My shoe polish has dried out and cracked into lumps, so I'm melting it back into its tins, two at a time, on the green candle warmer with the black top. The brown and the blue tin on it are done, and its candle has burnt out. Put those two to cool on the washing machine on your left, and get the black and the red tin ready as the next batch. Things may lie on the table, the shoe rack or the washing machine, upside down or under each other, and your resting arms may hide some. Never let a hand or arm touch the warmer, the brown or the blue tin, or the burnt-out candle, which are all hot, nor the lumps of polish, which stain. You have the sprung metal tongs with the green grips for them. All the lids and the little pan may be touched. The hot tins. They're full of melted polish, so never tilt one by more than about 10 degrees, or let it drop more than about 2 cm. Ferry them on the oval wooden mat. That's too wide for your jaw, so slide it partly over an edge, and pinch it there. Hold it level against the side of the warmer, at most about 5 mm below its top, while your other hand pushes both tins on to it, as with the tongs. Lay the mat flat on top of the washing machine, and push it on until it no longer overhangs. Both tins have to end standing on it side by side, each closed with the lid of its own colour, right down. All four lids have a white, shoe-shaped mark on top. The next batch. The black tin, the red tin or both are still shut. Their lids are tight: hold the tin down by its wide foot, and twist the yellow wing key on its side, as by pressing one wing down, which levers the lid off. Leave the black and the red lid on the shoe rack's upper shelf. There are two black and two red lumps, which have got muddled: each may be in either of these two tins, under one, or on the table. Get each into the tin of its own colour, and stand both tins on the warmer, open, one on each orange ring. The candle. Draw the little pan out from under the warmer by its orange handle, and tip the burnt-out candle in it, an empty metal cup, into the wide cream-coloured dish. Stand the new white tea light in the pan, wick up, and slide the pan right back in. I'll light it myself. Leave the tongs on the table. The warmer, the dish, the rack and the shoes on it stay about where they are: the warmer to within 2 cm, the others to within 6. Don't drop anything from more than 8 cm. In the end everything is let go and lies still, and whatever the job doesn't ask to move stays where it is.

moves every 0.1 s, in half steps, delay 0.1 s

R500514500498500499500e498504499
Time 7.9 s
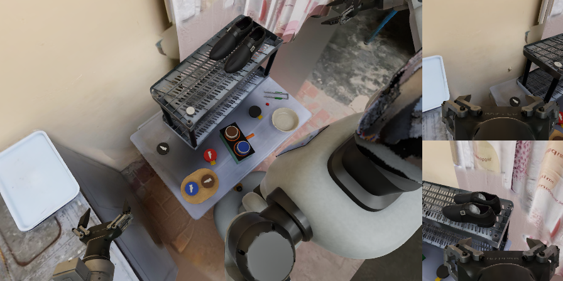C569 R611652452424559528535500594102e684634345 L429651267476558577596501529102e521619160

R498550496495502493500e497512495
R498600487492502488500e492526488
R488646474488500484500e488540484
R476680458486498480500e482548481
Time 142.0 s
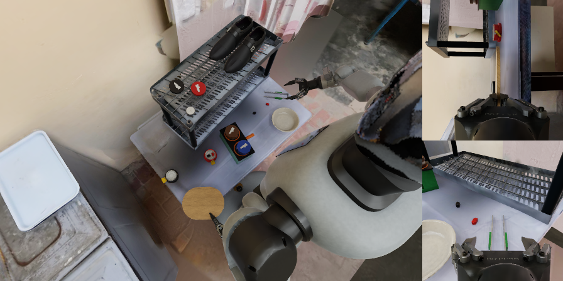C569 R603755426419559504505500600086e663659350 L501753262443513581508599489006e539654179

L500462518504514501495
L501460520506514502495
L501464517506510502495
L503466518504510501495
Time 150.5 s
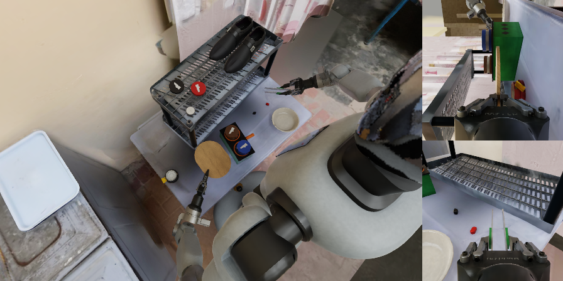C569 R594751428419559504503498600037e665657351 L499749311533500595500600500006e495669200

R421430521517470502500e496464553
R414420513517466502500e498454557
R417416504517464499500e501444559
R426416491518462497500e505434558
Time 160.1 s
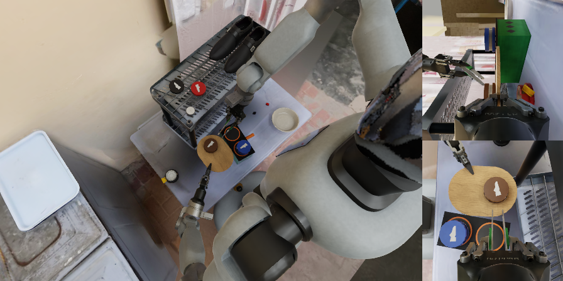C569 R523723359485598486434500575037e586579395 L502746318533500595500600500006e496669200

hold
hold
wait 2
R511500496
R525500496500504500500
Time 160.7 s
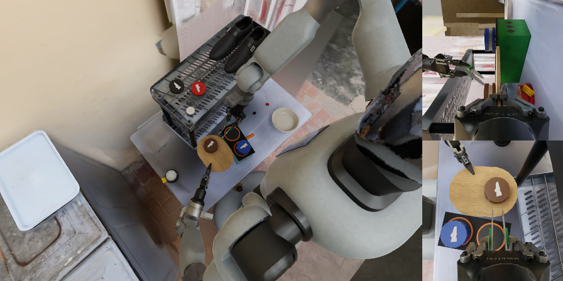C569 R524723359485598486434501575037e588578395 L502746318533500595500600500006e496669200

R549500493500506500500
R569500488500506500500e530478502
R563500489500506500500e521476497
R563498489500506497500
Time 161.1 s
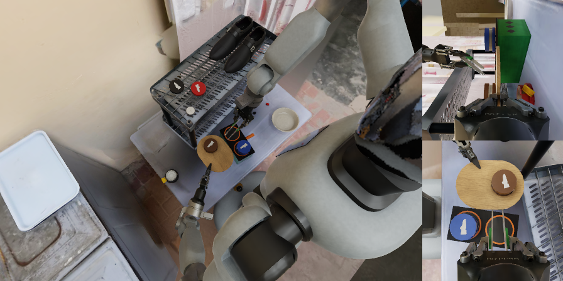C569 R535723357484598487438500578037e593576396 L502746318533500595500600500006e496669200

R569498488498506499500
R576500487498508499500
R550500488
R547500488500504500500
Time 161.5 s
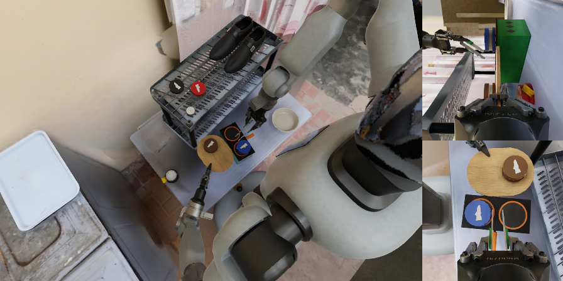C569 R547723355484598487442501581037e601574397 L502746318533500595500600500006e496669200

R560500492502506501500e534490501
R578500486498508499500e544490499
R549500490
R540508490500504500500
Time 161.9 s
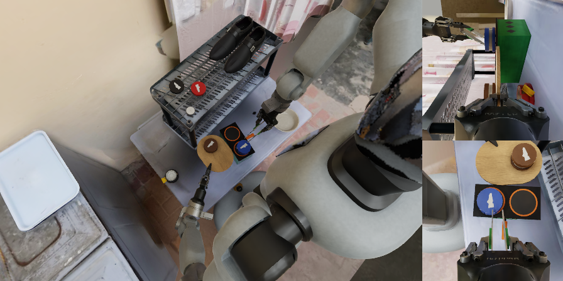C569 R559723353484598488445501583037e607574397 L502746318533500595500600500006e496669200

R549514490500506503500
R541532483
R515546486
R488536492
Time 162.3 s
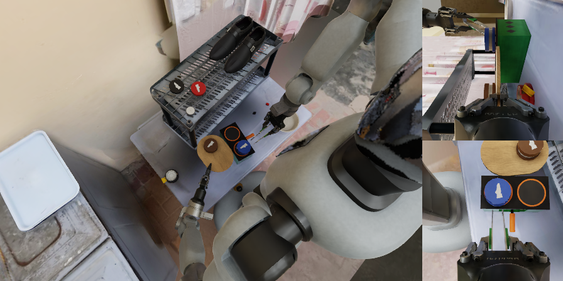C569 R565729351482598488447501585037e610578398 L502746318533500595500600500006e496669200

R478520492
R468508488
R465504485
R456500483
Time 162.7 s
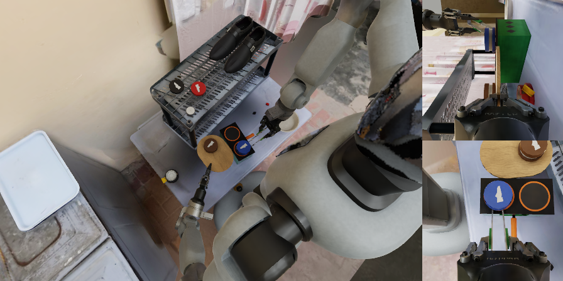C569 R560731349483598488447501585037e604583399 L502746318533500595500600500006e496669200

R452500482
R449502479
R449502479
R449502479e441506491
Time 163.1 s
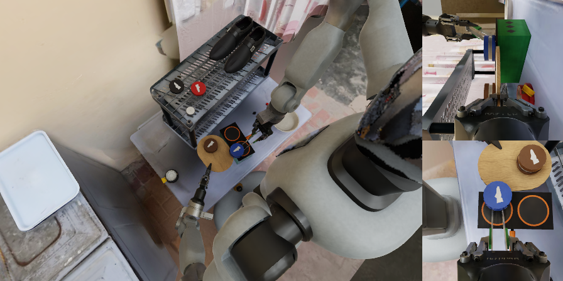C569 R551731345483598488447501585037e596585399 L502746318533500595500600500006e496669200

R448500481e438502488
R448502481
R448502481
R458502482
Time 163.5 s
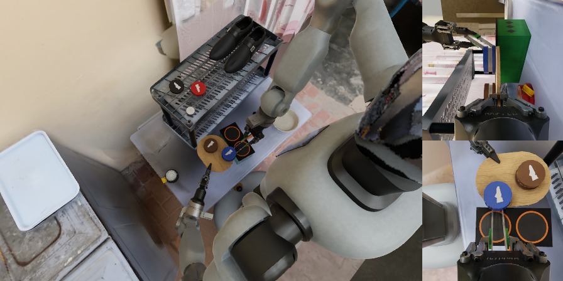C569 R541731340483598488447501585037e587586397 L502746318533500595500600500006e496669200

R465502485e462502488
R487496497e478492492
R505490507
R518470513
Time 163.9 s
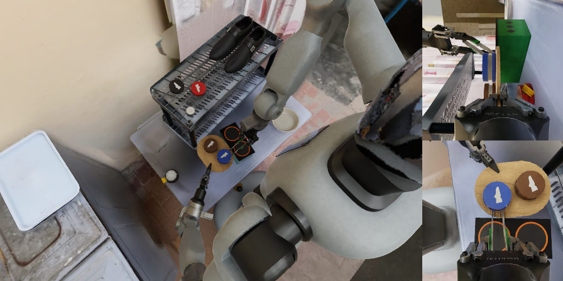C569 R538730339482598488447500585037e584585396 L502746318533500595500600500006e496669200

R523454510
R516458509
R512470505e505460491
R506486502e494476492
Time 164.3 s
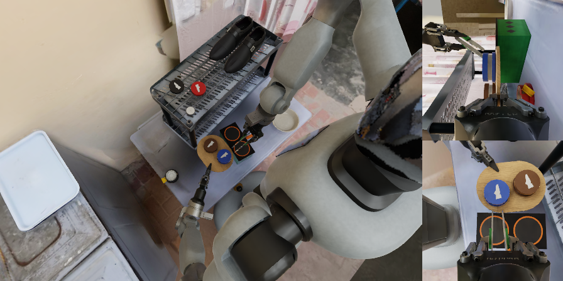C569 R541723341482598488447501585037e588579396 L502746318533500595500600500006e496669200

R502496501
hold
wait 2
R505498515e510494501
R525494554503504500500e546480506
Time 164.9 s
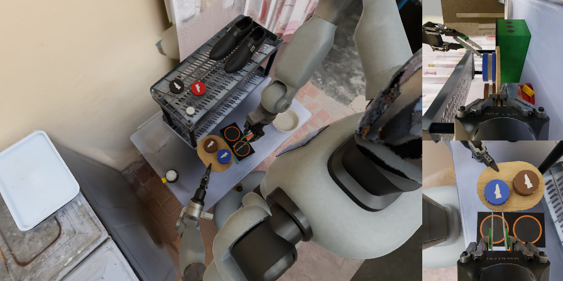C569 R542722341483598488447501584037e591575395 L502746318533500595500600500006e496669200

R549488602506512502500e597466508
R578482624507516504500e639462505
R601480615505516504500e665466493
R610482583498516506500e676478481
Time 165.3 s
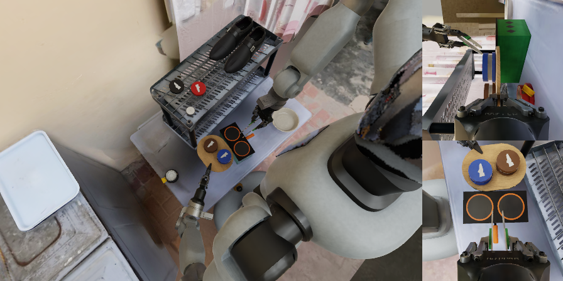C569 R556719362479598493453497588037e612570394 L502746318533500595500600500006e496669200

R607488548492516506500e669494468
R590494515491514508500e649508463
R563498494492510506500e615518465
R535500488493504505500e571516477
